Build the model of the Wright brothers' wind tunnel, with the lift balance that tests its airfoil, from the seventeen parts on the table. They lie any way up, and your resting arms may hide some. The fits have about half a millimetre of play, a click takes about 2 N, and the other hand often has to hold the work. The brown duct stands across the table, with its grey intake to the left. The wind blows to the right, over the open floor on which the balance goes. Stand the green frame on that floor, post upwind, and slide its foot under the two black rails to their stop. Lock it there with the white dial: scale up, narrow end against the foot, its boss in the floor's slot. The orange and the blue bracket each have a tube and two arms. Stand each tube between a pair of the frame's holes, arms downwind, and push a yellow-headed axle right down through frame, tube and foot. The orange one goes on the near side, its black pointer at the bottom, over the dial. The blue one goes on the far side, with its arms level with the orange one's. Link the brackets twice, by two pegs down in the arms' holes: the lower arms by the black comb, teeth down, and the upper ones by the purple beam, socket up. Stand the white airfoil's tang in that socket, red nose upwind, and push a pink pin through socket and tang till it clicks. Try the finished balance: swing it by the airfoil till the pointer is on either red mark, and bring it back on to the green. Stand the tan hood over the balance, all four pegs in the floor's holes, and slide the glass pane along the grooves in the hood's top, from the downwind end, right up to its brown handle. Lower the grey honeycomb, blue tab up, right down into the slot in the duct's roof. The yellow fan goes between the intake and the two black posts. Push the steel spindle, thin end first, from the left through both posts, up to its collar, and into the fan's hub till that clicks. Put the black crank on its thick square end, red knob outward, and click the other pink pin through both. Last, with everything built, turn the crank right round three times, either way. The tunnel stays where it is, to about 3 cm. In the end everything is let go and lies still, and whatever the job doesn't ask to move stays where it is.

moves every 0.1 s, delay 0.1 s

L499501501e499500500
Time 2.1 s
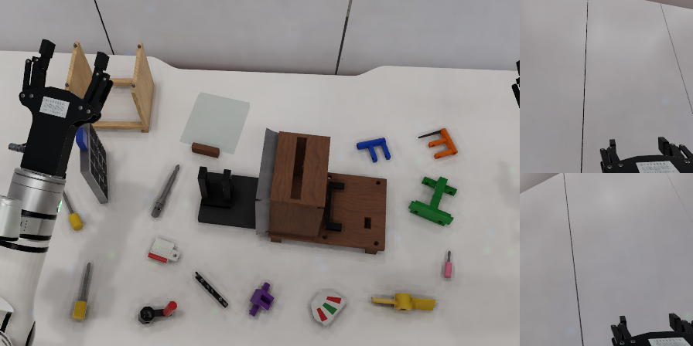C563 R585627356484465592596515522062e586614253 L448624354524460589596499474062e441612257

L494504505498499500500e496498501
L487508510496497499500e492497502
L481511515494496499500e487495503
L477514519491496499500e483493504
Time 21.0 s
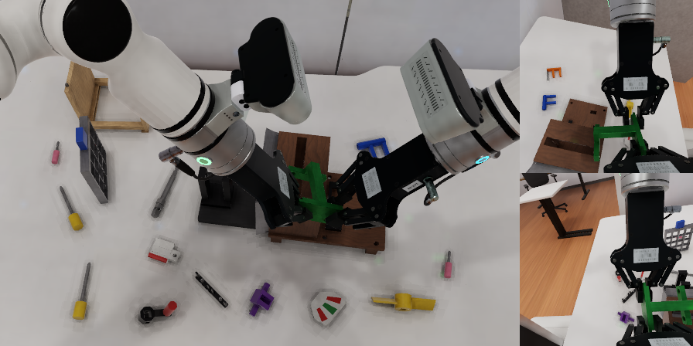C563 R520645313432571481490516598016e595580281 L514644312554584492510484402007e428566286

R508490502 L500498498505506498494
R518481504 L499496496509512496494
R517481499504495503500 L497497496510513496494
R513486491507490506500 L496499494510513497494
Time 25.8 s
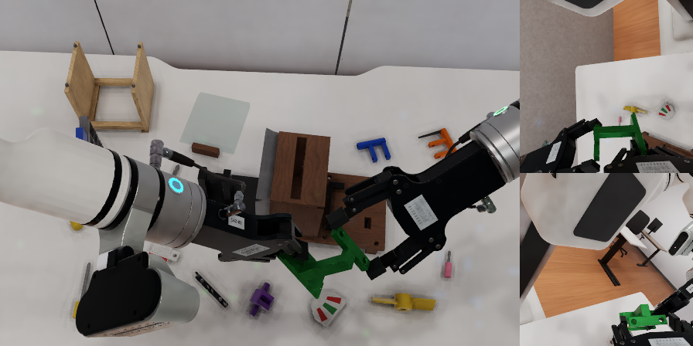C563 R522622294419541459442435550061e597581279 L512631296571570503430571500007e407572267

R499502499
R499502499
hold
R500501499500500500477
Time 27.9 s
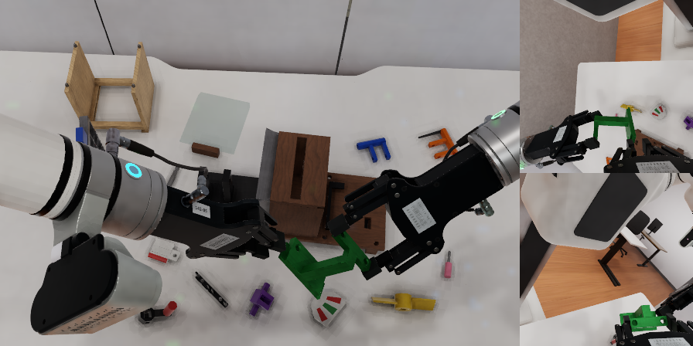C563 R521623294419543460442438552052e600582277 L503625296569572505429569482016e402565262

R510525493494510488490 L480504504491485503500
R513528503494511488490 L480506505490485503500
R511527512494512488490 L481506505490484503500
R511526514494512488490 L481506506491484502500
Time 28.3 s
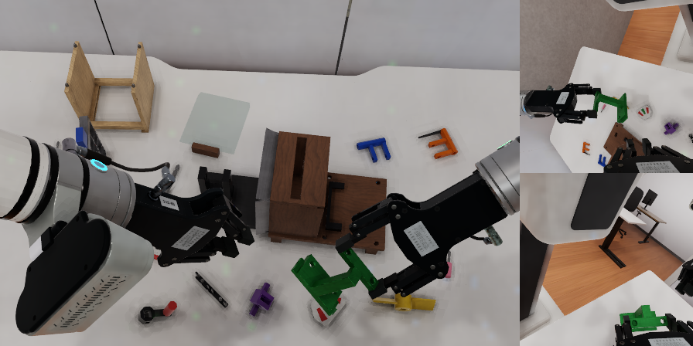C563 R525634294422554469442454567052e606584272 L495627298565576509435562456016e399561258

R510524518494513489490 L481508505492484502500
R510523519495513489490 L481509505491484502500
R509523520495513489490 L481508505491484502500
R509522520495513490490 L481508506491483502500
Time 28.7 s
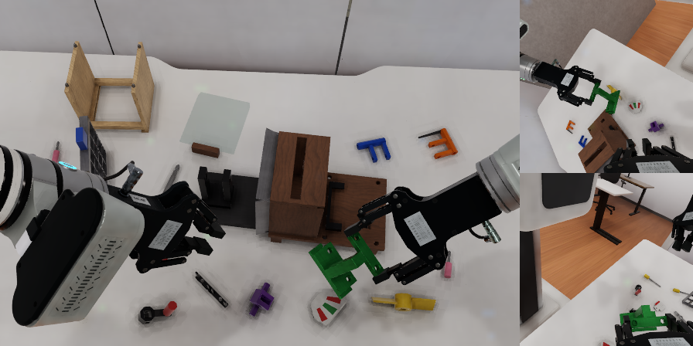C563 R529644302426564479450470582052e607583272 L488630299561578514447553434016e398557254

R508521522495514490490 L482508505492484502500
R507521522495515490490 L482508505492484501500
R506520523496514491490 L482509505492483501500
R507520523497514492490 L482510506492483501500
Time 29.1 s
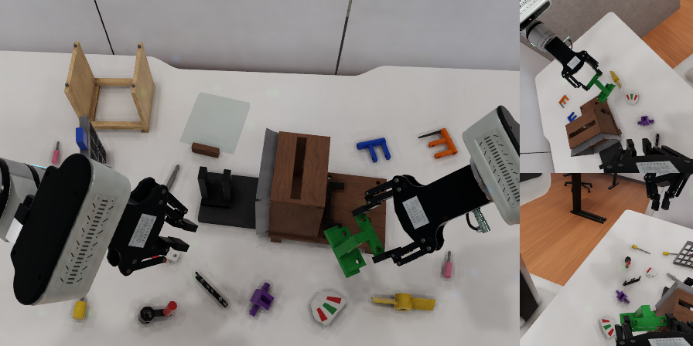C563 R533653311433573489467483593052e606583273 L481633301556581518466542416016e396554252

R506520523497515492490 L483509506493484501500
R506520523496515492490 L482509506493483501500
R505519524497515493490 L482509506493483500500
R505519525497515493490 L483510505493483500500
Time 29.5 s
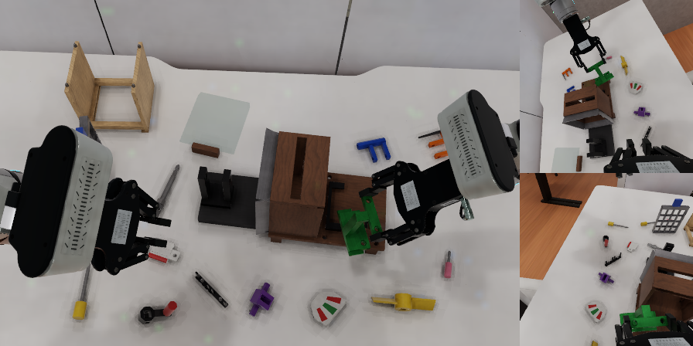C563 R536661321440580500489491599052e604583275 L474637303551583522488532406016e396552250

R504519524497516493490 L482510506493482500500
R503518525498516493490 L482509507494483500500
R502518520499512495490 L482510506494483500500
R501518515500509497490 L482510506495483500500
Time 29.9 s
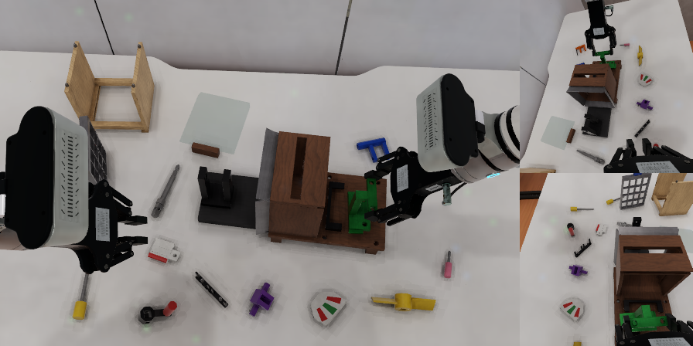C563 R538669331449586510511495599052e600583277 L467641305546585526515522404016e395551248

R499511507500504498490 L483510506495483499500
R498503502 L484510506495483499500
R498500501 L483510506495482499500
L483509506495482499500
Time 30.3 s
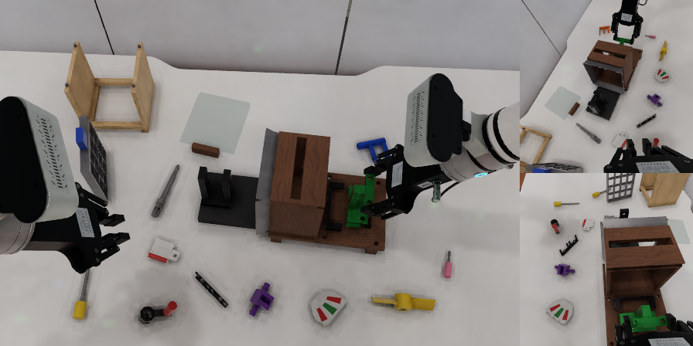C563 R538672333451586512515495599052e598584277 L461645308540586531541513410016e395550247

L483510505495483499500
L484510506496483498500
L485509505497484498500
L488508504497487499500
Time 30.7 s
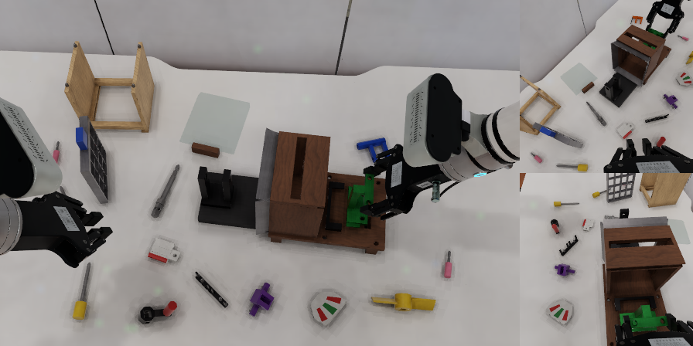C563 R538672333451587512514495599052e598584277 L454649310534587535563506423016e395550246

L491506503498490499500
L495504502499495499500
L495504500499495499500
L494504501498493499500
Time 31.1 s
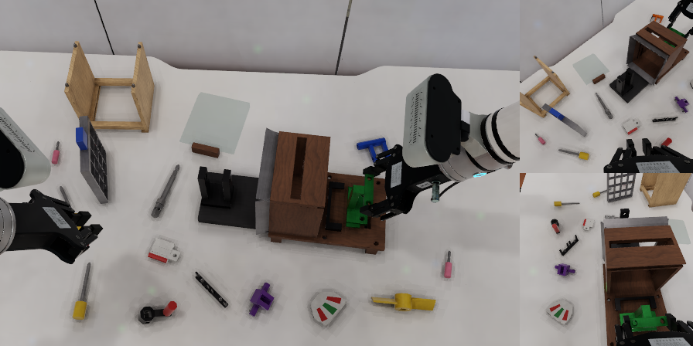C563 R538672333451587512514495599052e598584277 L451650311531588537572503431016e395551246

L494504501498494499500
L494504501499494499500
L494505501499493499500
L496504500499495499500
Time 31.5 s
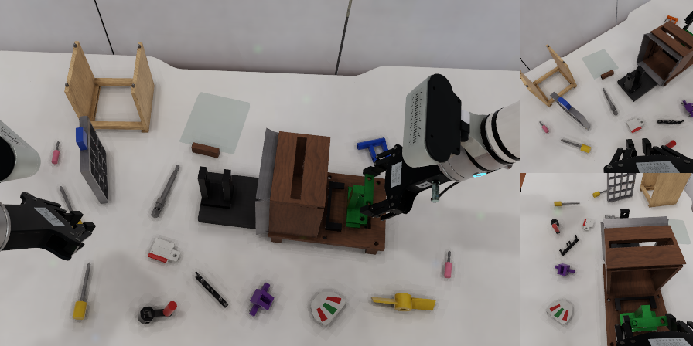C563 R538672333451587512514495599052e598584277 L449652311529588538579501438016e395552245

L499502500
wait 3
R500499500
R500498500500500501490
R499500500
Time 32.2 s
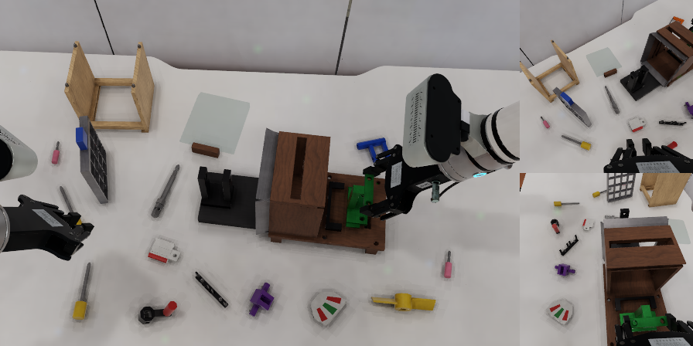C563 R537672333451586512514494599052e598584277 L449652311529588538580500439016e394552245

R499503500
R499504499
R500504500
R498503500
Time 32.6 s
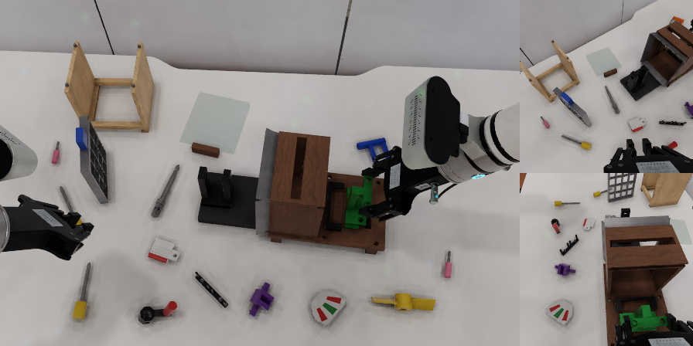C563 R538673333451586512514494599052e597585277 L449652311529588538580500439016e394552245

R495501501
R494500500
R500500500
R500500500
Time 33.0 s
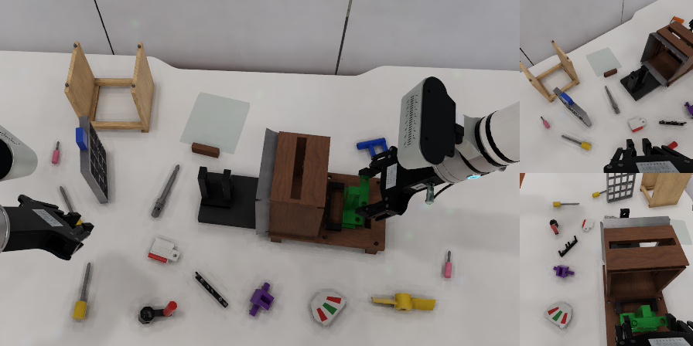C563 R536673333451586512514494599052e596585278 L448652311529588538580500439016e394552245

hold
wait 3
R502500500
R505500499
R504500499
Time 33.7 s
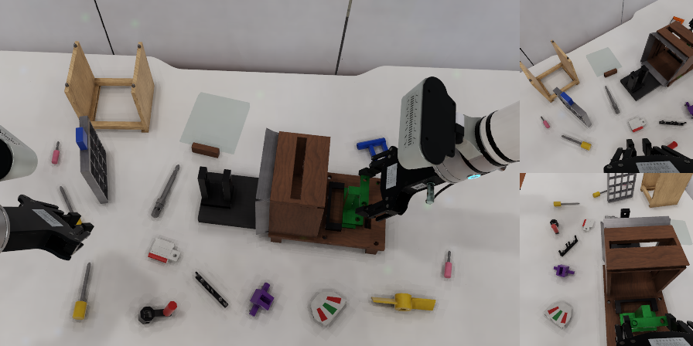C563 R537673333451586512514495599052e596585278 L448652311529588538580500439016e394552245

R503500500
hold
hold
hold
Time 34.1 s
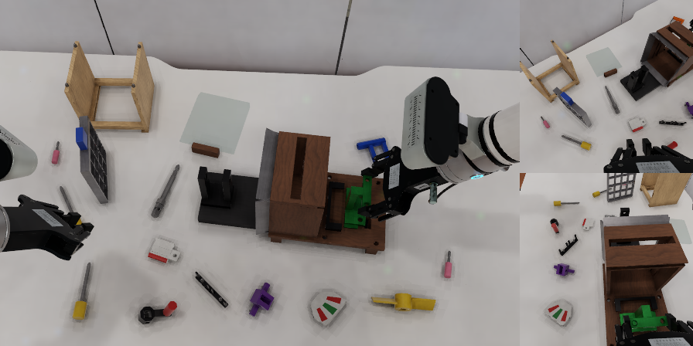C563 R537673333451586512514495599052e597585277 L448652311529588538580500439016e394552245

hold
R501496499
R501492499
R501494499
R501498500
hold
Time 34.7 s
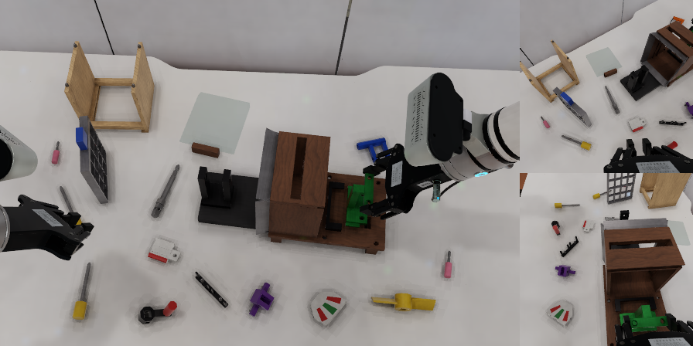C563 R538671333451586512514495599052e598584277 L448652311529588538580500439016e394552245

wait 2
R499500500500501501490
R498500500
R498502500
R499503500
R499505500
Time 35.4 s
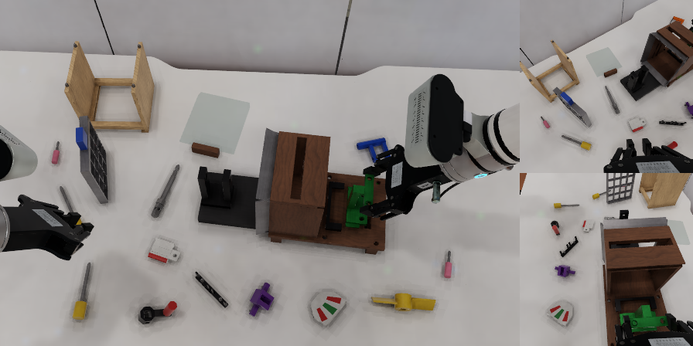C563 R538672333450586512515495599052e598585277 L448652311529588538580500439016e394552245

R499505500
R496502500
R495501501
R494500501
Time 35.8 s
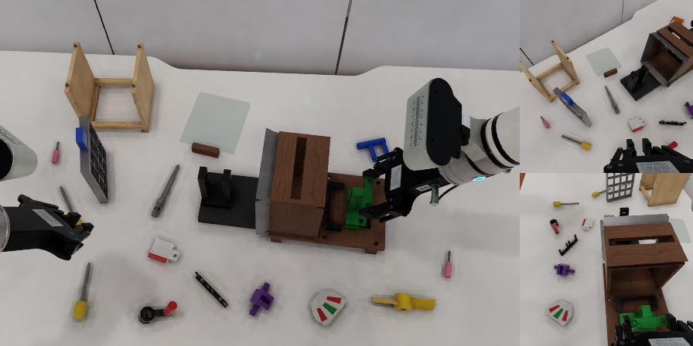C563 R537673333450586512515495599052e597586277 L448652311529588538580500439016e394552245

R493500501
R493500500
R494501501
R494500501
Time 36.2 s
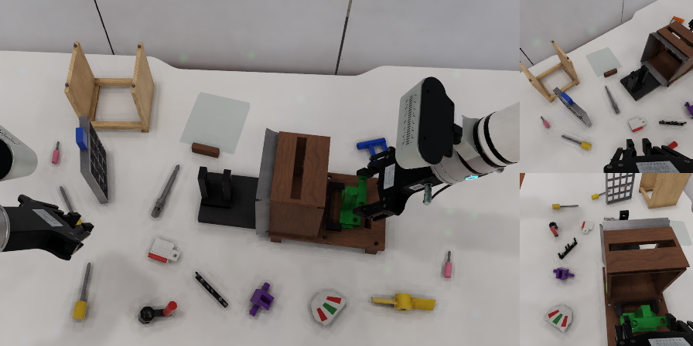C563 R535673333450586512516495599052e596586278 L448652311529588538580500439016e394552245

R493500500
R494500500
R493500500
R493500501
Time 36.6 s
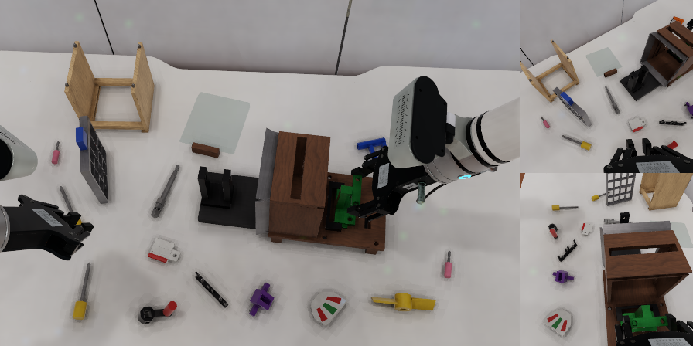C563 R533673333450586512516495599052e595586278 L448652311529588538580500439016e394552245

R493500501
R496500500
R498500500
hold
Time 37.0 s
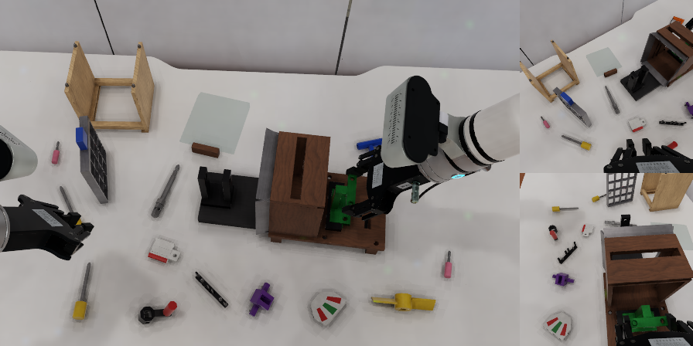C563 R532673333450586512515495599052e594586278 L448652311529588538580500439016e394552245

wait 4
R500500500
hold
hold
hold
R500500500500500500514
R500500500500500500509
R507490497500500500506
R514479495
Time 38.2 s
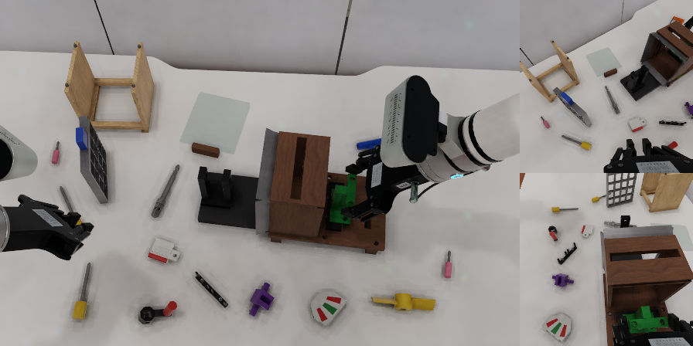C563 R531671333449585512515495599059e596584278 L448652311529588538580500439016e394552245

R513480485495506494500
R506485475491511489500
R496493470493509488500
R493499471494510488500
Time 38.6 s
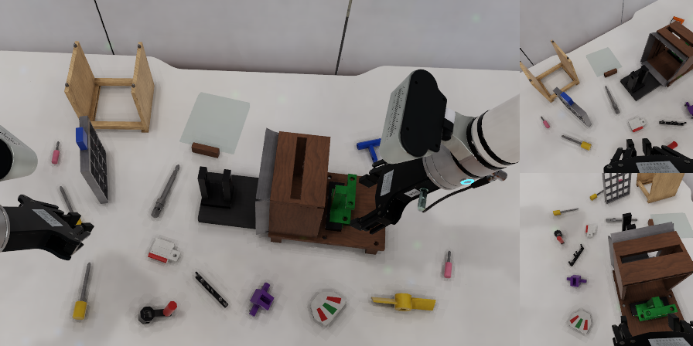C563 R534666323462592509531504595059e600578279 L448652311529588538580500439016e394552245

R495500482497504492500
R492502484498504493500
R490508476495510490500
R489505480496504493500
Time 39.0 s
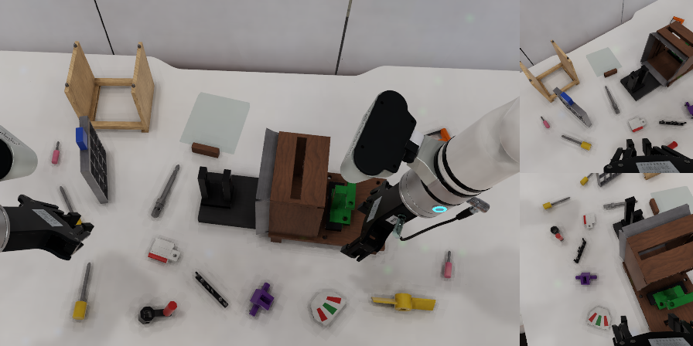C563 R530668313475597506544506590059e596574282 L448652311529588538580500439016e394552245

R489507483497505492500
R491513478496511489500
R489509482497504493500
R492510488498503493500
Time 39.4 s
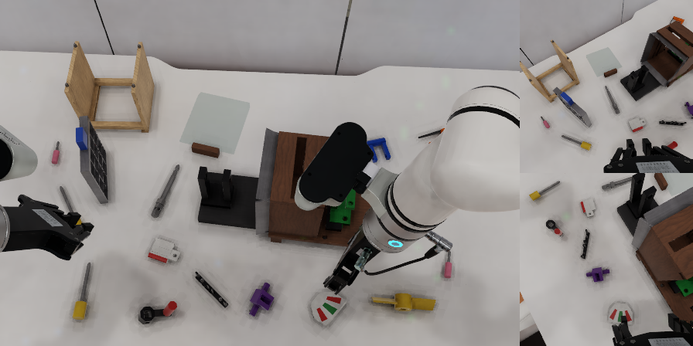C563 R526672305485599503553505585059e587574285 L448652311529588538580500439016e394552245

R495513489498508492500
R493512487498506493500
R495509491498504494500
R498509495499502496500
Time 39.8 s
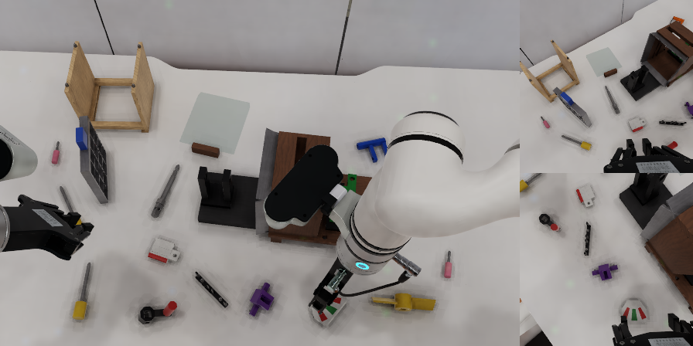C563 R524677300496600500562502579059e579577287 L448652311529588538580500439016e394552245

R499509497500502497500
R501508499500502498500
R500507500500501498500
R501507500500502498500
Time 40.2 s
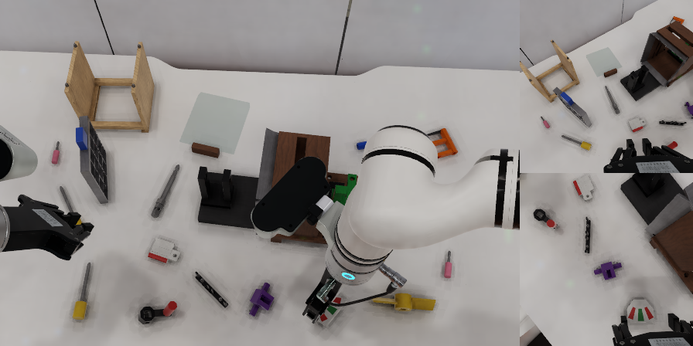C563 R524680299498600500564501577059e575579286 L448652311529588538580500439016e394552245

R500507499500502498500
R501507500
R501504501
R502501502
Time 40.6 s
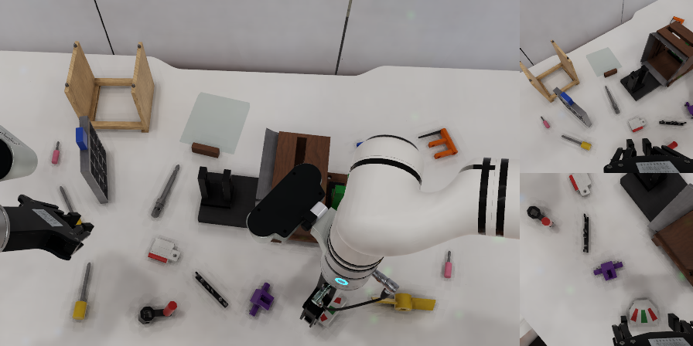C563 R523682298500600499565501576059e573580286 L448652311529588538580500439016e394552245

R502500502
R502500502
R502500502
R502500502
R502500502
R502500501
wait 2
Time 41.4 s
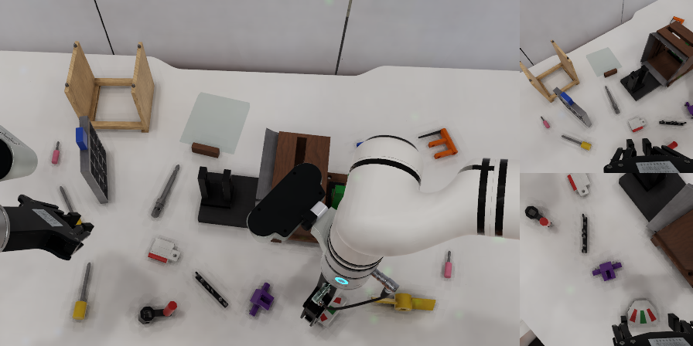C563 R524682298500600500565500576059e573580286 L448652311529588538580500439016e394552245

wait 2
R500506500
R500512500
R499514499
R498512499
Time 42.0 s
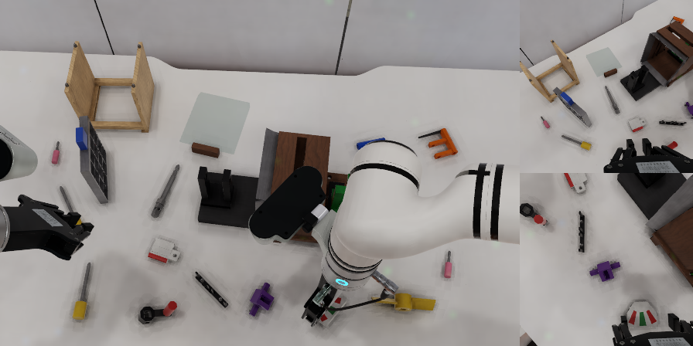C563 R524686299500600500565500576059e572582285 L448652311529588538580500439016e394552245

R499509499
R499508499
R499507499
R499507499500501501500
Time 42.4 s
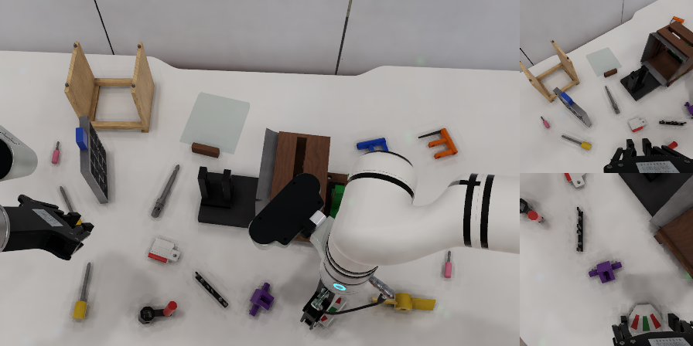C563 R524689298500600500565500576059e571584284 L448652311529588538580500439016e394552245

R499507500
R500505500
R499503500
R499502500500500500494
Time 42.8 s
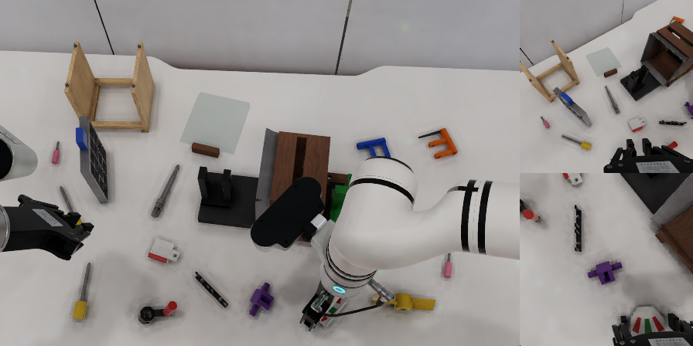C563 R524691298500600500566500575059e571585284 L448652311529588538580500439016e394552245

R499501500500500500494
R499500500500500500475
R500499501500500500478
R500499501500500500487
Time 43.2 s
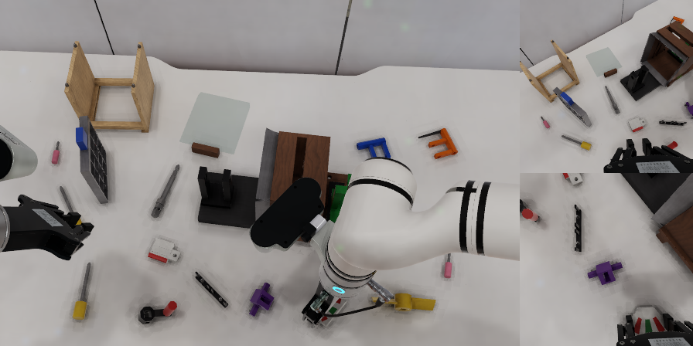C563 R524691298500600500566500575045e571585284 L448652311529588538580500439016e394552245

R500499501500500500488
R499500500500500500488
R499500500500500500488
R499489498
R499479495
R507470493
R516466492
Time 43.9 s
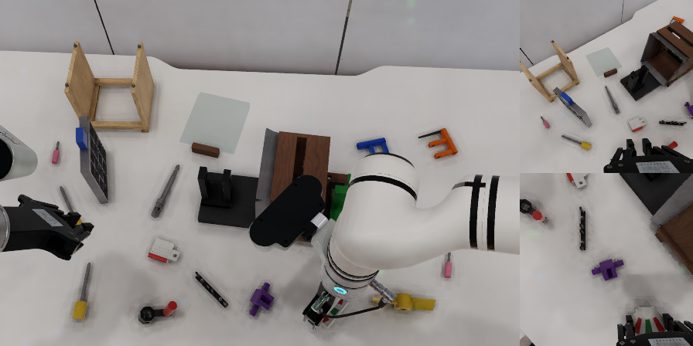C563 R525684296500600499566501575045e575582285 L448652311529588538580500439016e394552245

R520475509501498501490
R520485525501496502490
R516491524501498502490
R512496523501494503490
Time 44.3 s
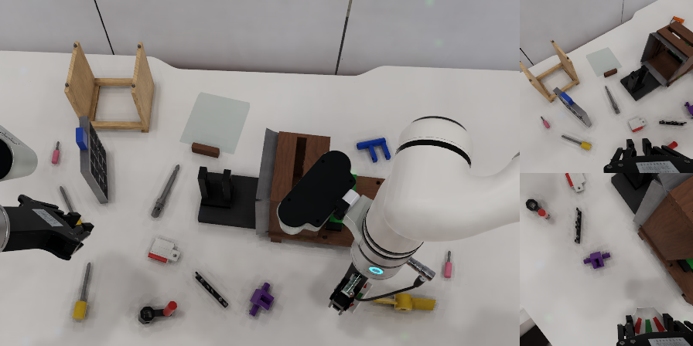C563 R532676302498600501562501579045e583577286 L448652311529588538580500439016e394552245

R510499524501487506490
R511500527502487507490
R511502526502487506490
R508504526503487506490
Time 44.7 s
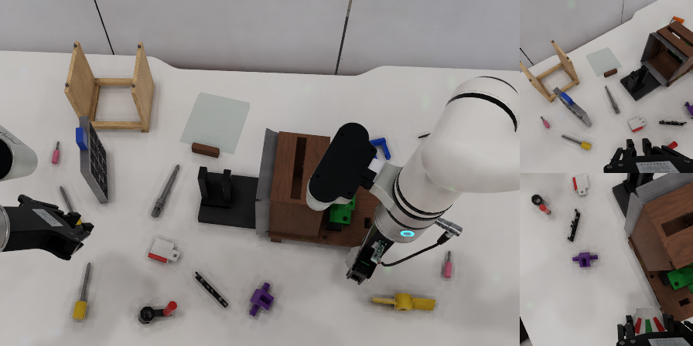C563 R536676313489599501541503591045e587577285 L448652311529588538580500439016e394552245

R506505525503488506490
R503504514501493504490
R501504511501495503490
R500505513502492504490
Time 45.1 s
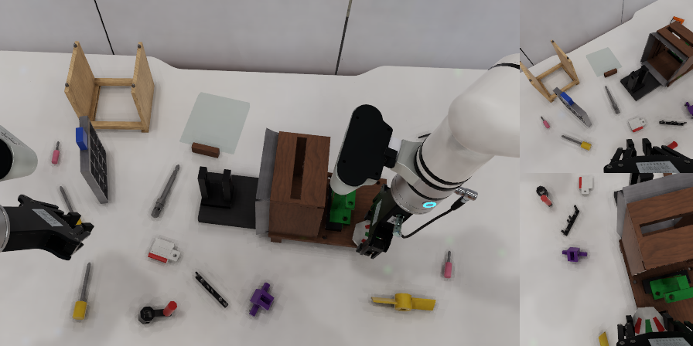C563 R537678320483598502526502597045e588579284 L448652311529588538580500439016e394552245

R502505514502493504490
R500504509501495503490
R499504507500497502490
R498505505500498502490
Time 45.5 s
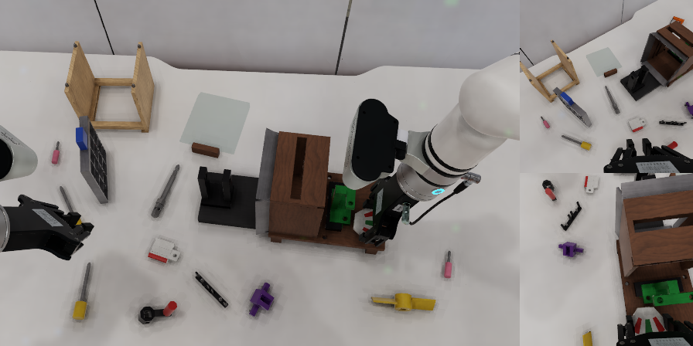C563 R538680325479598503517501599045e586581284 L448652311529588538580500439016e394552245

R497505505501498502490
R497505505501497502490
R498505504
R498504503500499501490
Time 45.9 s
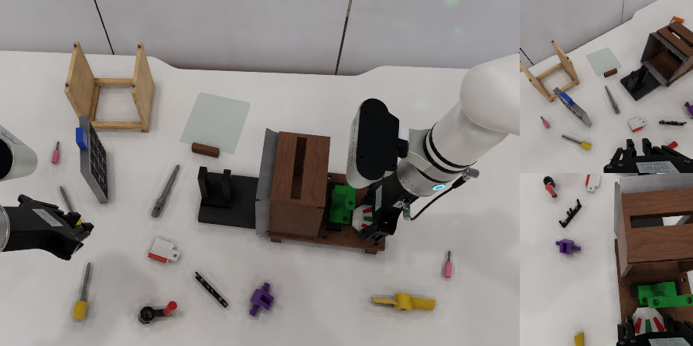C563 R539682327477597503513500599045e584582284 L448652311529588538580500439016e394552245

R497501502
R497500501
R497499500
R498499500
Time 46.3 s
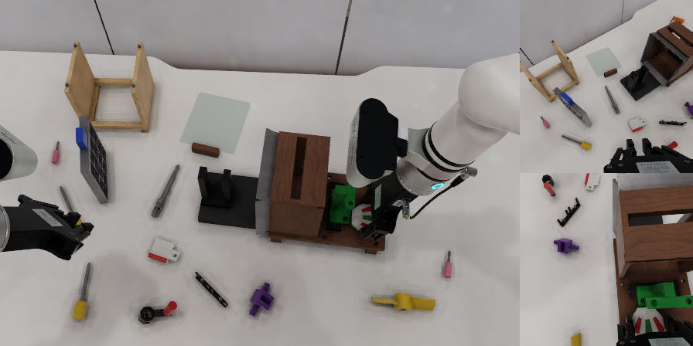C563 R538683328477597503512500599045e583583284 L448652311529588538580500439016e394552245

R498499500
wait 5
R501500500500500502490
R503500500500500504490
R504503500
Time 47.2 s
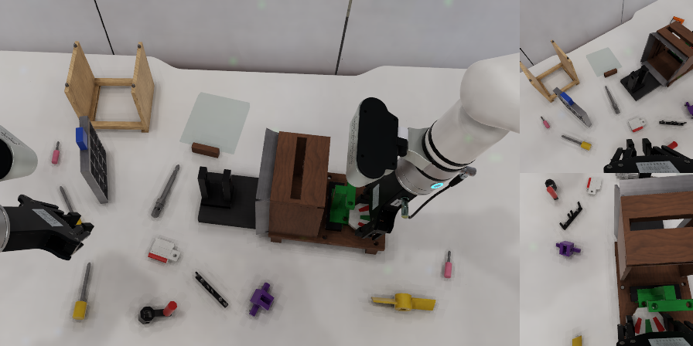C563 R538682328474596503512501599045e583583283 L448652311529588538580500439016e394552245

R502504500
R498504500
R499505499
R499505500
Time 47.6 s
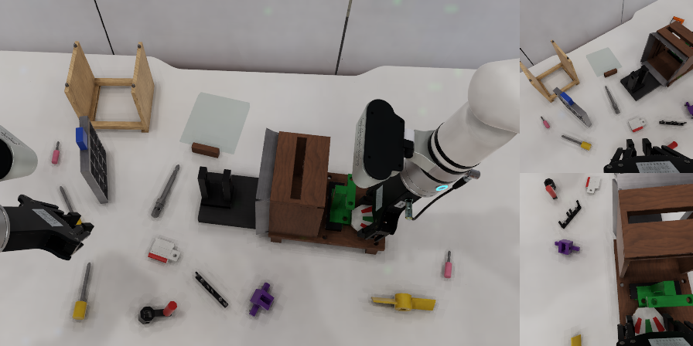C563 R538684328473596503512501599045e583584283 L448652311529588538580500439016e394552245

R499505500
R499504500
R498504500
R498503500
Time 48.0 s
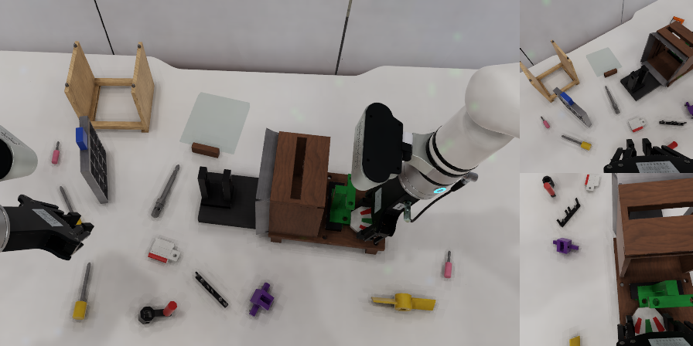C563 R538685328473596503513501599045e582585283 L448652311529588538580500439016e394552245

hold
R500500500
hold
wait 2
R500500500500500500514
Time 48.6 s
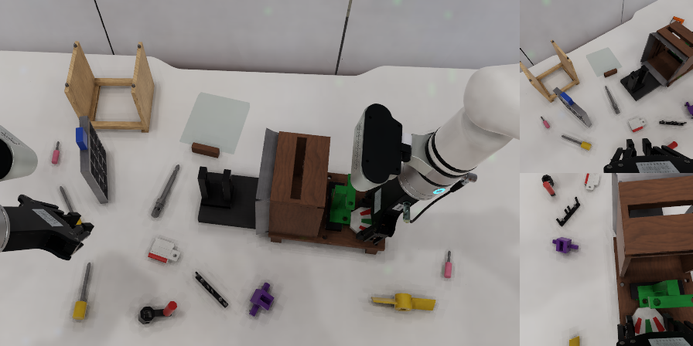C563 R538686328473596503512501599045e582585283 L448652311529588538580500439016e394552245

R500500500500500500509
R504488500500501500505
R508477499
R513479505502508498500
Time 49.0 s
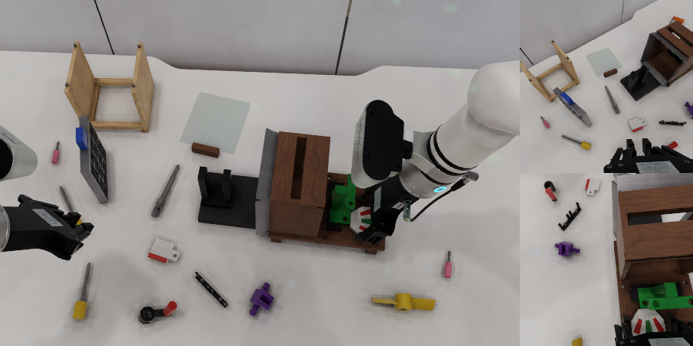C563 R538681327472596503514501599053e586583283 L448652311529588538580500439016e394552245

R514486509503517497500
R512490512504518498500
R512493514504517499500
R512496515504517500490
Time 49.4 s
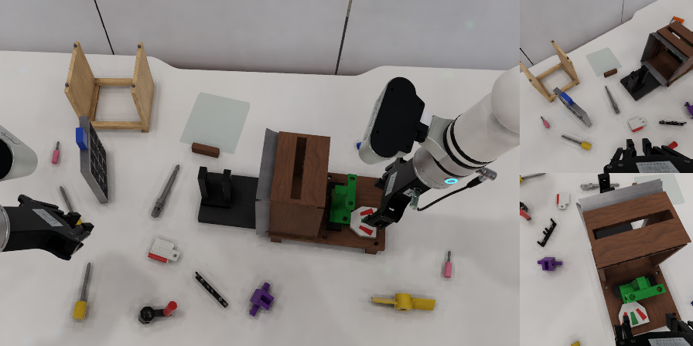C563 R542676332476596514540497592053e593579282 L448652311529588538580500439016e394552245

R511497516504518500490
R511499516504518500494
R509500516504517501500
R509503515504518501500
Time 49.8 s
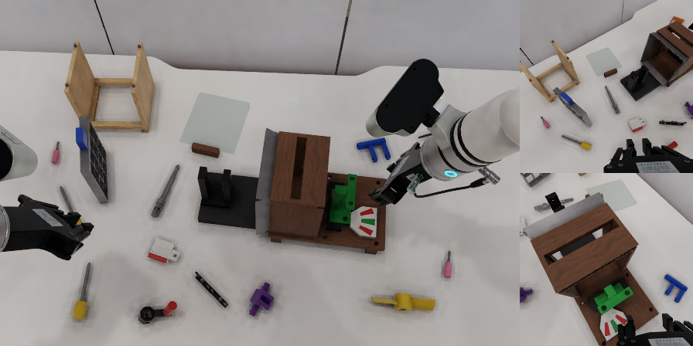C563 R545675339480595525564494576044e596579281 L448652311529588538580500439016e394552245

R507504515505518502500
R505506515505517503500
R506507514505517503500
R506508514505517503500
